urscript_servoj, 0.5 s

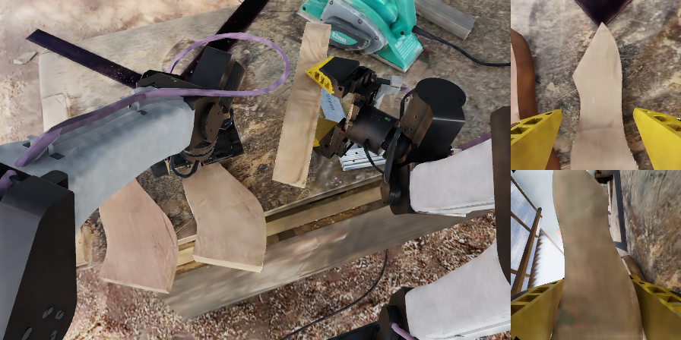R joints -22 92 21 62 -54 93, 358 -227 145, 84 54 -9, -17 10 -98, 85. L joints -41 122 90 -42 -16 -41, 380 -39 39, 39 4 -92, 4 -100 -3, 93. Camera 29 -23 595, 45 -17 -87, -32 -95 1
servoj([-0.3786, 1.5981, 0.3590, 1.0775, -0.9454, 1.6147]) # right
rq_move(25) # right
servoj([-0.7218, 2.1275, 1.5688, -0.7288, -0.2878, -0.7105]) # left
rq_move(3) # left

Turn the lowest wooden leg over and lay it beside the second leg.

servoj([-0.3786, 1.5981, 0.3590, 1.0775, -0.9469, 1.6147]) # right
rq_move(135) # right
servoj([-0.6094, 2.0139, 1.6417, -0.7007, 0.0548, -0.6655]) # left
rq_move(1) # left
